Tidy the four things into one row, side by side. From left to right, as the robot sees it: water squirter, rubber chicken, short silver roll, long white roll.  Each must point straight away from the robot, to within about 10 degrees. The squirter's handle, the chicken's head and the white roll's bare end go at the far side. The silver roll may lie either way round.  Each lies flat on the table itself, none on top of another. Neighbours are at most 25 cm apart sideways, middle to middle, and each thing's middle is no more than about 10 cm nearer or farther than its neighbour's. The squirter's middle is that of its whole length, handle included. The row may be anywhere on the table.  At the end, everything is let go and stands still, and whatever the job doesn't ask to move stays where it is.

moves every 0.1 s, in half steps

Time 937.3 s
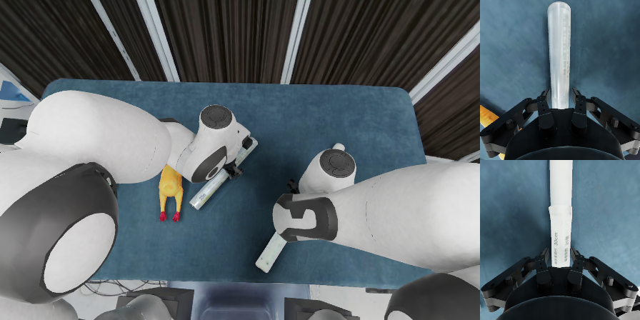C567 R548710298500600500580500441045e553554236 L488711326500600500576500435040e445563262

R500500500500500500460 L498496498500500500460
R498500500500500500462 L498496498500500500467
R498500500500500500463 L498498498500500500466
R498500500500500500463 L498498498500500500466
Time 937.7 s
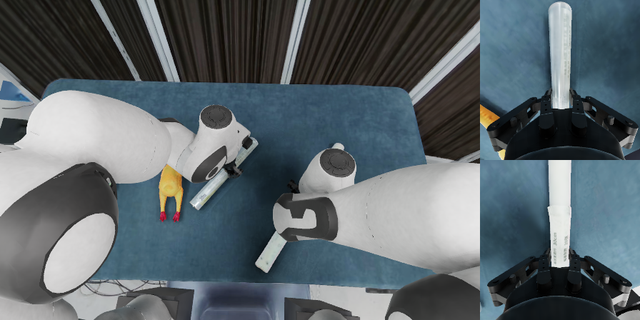C567 R548710298500600500580500441037e553553236 L488711326500600500576500435034e445562262

R500500500500500500463
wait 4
R500486500 L498482498
R500472500 L498466498
R499446506500496500490 L500440498500492500490
R498418514500492500490 L502416496498486500490
R493420539502474500490 L509424493498468500490
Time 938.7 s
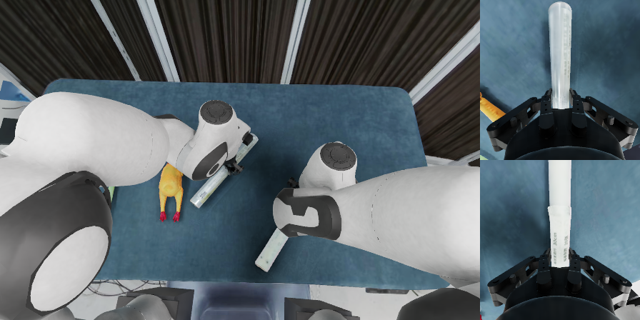C567 R547706299500600498581499442037e553553233 L488705327500600501578501438034e445560259

R493430560504458500490 L513440491498454500490
R495454558504460498490 L513464489496456500490
R499478546502466498490 L512484485494464497490
R503492527500478496490 L510494485494476497490
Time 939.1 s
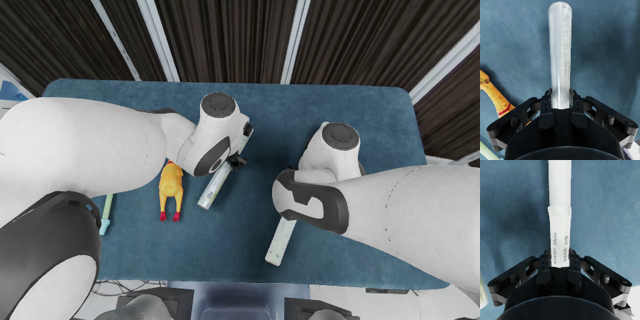C567 R546698307499600500590501457037e554551229 L489700327499600502589502454034e445558254

R505500513500488496490 L508496487494486499490
R505504507500494496490 L505496489494492499490
R505504505500496496490 L505496489496494500490
R505504505 L505494491496496500490
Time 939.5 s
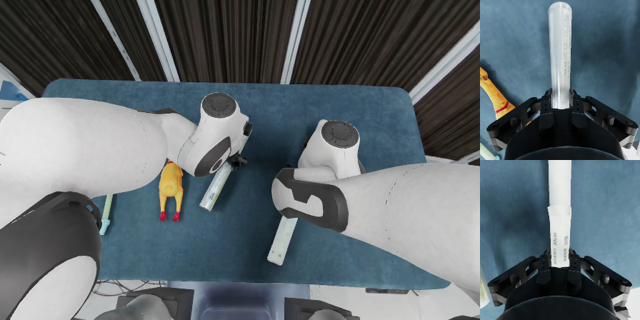C567 R546698308499600500591501459037e554551230 L489700327499600502590501456034e445558254

R505504505 L505494491496496500490
R505504505 L505494491496496500490
R505504505 L503494492496496500490
R505502505 L503494492
R505502505 L503494492
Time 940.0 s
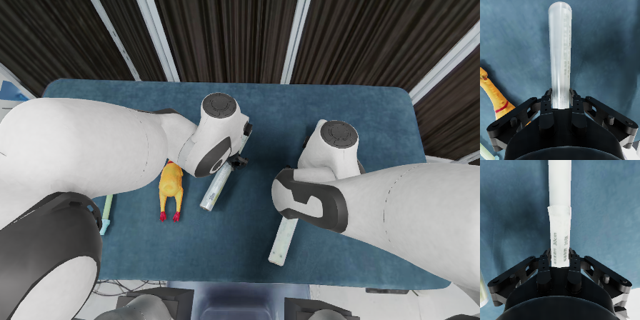C567 R546699307499600500592501461037e554551230 L490700327499600502590501457034e445558254

R505502507 L503494492
R505502507 L505494491
R505500507 L505494493
R505500505 L503494494
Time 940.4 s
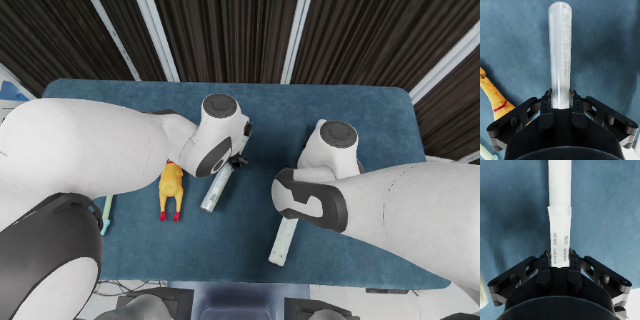C567 R546699308499600500592500461037e554551230 L490700326499600501590501457034e445558254

R505500505 L502492498
R505500505 L500492498
R505500505 L500492498
R505500505 L500492498
R504500504 L500492498
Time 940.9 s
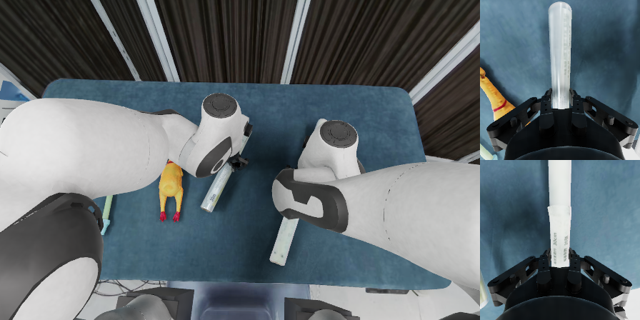C567 R546699308500600500592500462037e554551230 L490700326499600500591501458034e445558254

R502502504 L500492498
R502502502 L502494498
L502494500
hold
